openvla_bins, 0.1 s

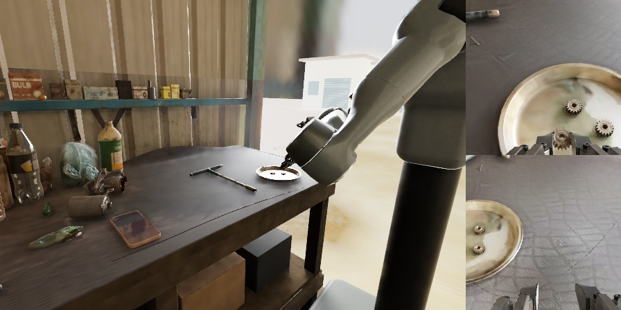R 392 -62 1114, -71 62 33, 22 -25 94, 37. L 202 50 990, -45 52 73, 79 -15 59, 19. Camera 355, 1 -97 -26

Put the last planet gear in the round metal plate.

128 128 128 128 128 128 108 128 129 128 128 128 128 0
